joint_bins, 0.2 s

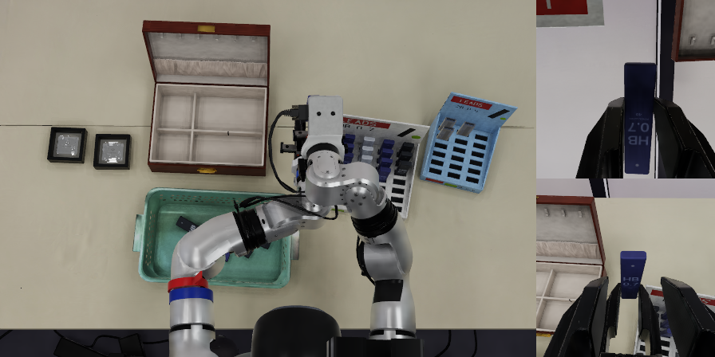R joints -94 -19 15 26 101 65 -81, 422 -30 289, 85 7 -53, 6 -100 -3, 38. L joints -92 21 -69 17 87 -9 -70, 439 -25 230, 97 1 -24, 0 100 4, 19. Camera 1 35 1367, 28 1 -96, 3 -100 0

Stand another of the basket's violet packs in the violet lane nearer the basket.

128 128 128 128 128 128 128 121 128 128 128 129 128 128 128 20
